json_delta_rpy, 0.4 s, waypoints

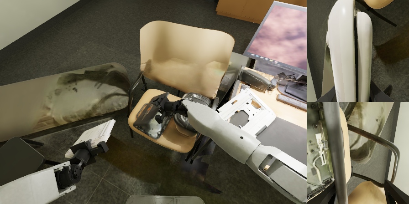R 624 65 -67, 40 71 -58, 30 50 81, 62. L 378 363 -7, 74 5 -67, -61 -38 -69, 29. Base. Camera 162 63 686, 54 2 -84, 2 -100 -1

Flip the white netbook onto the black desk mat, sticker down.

{"right": {"position": {"x": -11.3, "y": -33.1, "z": 15.9}, "rotation": {"roll": -0.8, "pitch": 0.3, "yaw": -0.4}, "grip": 0.80}, "left": {"position": {"x": 23.0, "y": 21.6, "z": 18.1}, "rotation": {"roll": 8.2, "pitch": -12.3, "yaw": -2.6}, "grip": 0.00}, "base": {"forward": -0.2, "left": 0.1, "turn_left": 0.0}}
